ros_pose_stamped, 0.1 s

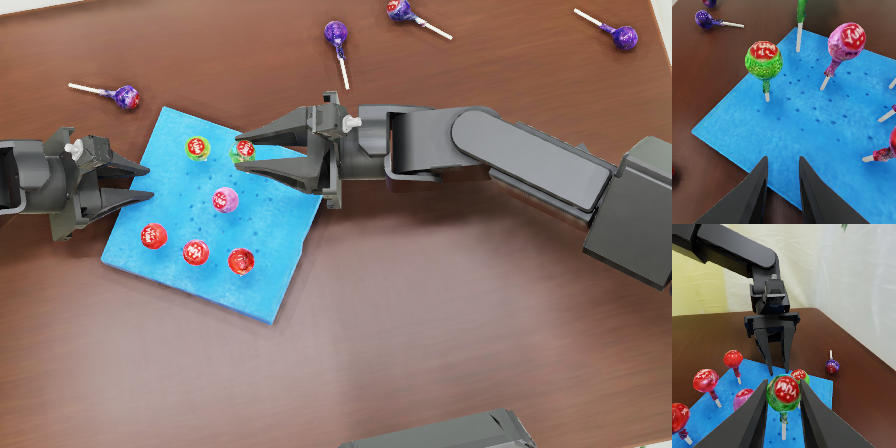R 421 60 111, 22 97 -8, 97 -22 2, 24. L 439 179 30, -1 -82 -58, -100 2 -1, 24. Camera 107 43 1055, 23 -5 -97, -22 -98 0
right_pose: {position: {x: 0.4210, y: 0.0597, z: 0.1115}, orientation: {x: -0.570, y: -0.462, z: -0.535, w: 0.419}}
right_gripper: {position: 0.0239}
left_pose: {position: {x: 0.4394, y: 0.1790, z: 0.0303}, orientation: {x: 0.619, y: -0.636, z: 0.326, w: 0.325}}
left_gripper: {position: 0.0237}

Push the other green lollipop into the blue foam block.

right_pose: {position: {x: 0.4198, y: 0.0596, z: 0.1039}, orientation: {x: -0.574, y: -0.462, z: -0.530, w: 0.421}}
right_gripper: {position: 0.0000}
left_pose: {position: {x: 0.4375, y: 0.1794, z: 0.0284}, orientation: {x: 0.620, y: -0.637, z: 0.323, w: 0.325}}
left_gripper: {position: 0.0241}
